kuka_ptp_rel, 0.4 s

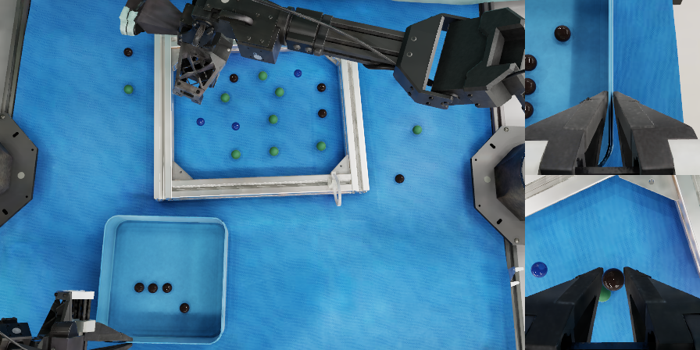R joints -17 47 -37 0 71 2, 176 93 64, 5 15 -99, 94 -33 0, 14. L joints -65 8 44 -104 -44 54, -258 193 62, 0 -73 -68, -100 0 0, 3. Camera -159 11 791, 21 -3 -98, 2 -100 3

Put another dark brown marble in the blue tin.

R: PTP_REL {A1 -0.02, A2 0.26, A3 -0.63, A4 -0.17, A5 0.39, A6 0.10}
R: GRIP(0.0)
L: GRIP(0.0)
